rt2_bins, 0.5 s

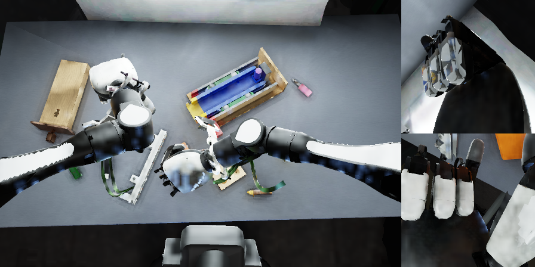R 331 60 43, 0 1 -100, 46 -89 0, 51, tips 38 110 71, 40 35 79, 25 72 4, 39 72 -9, 55 69 -26. L 469 181 130, 27 -44 -85, 86 51 1, 74, tips 24 -120 73, 30 -23 76, 17 -69 6, 32 -69 -7, 46 -70 -20. Camera 155 8 867, 29 2 -96, 0 -100 -2

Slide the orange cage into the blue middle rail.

0 129 126 118 127 128 128 106 128 128 128 128 128 128 128 128 128 128 128 128 128 128 128 128 128 128 128 128 128 48 128 128 128 128 128 128 128 128 128 128 128 128 128 128 128
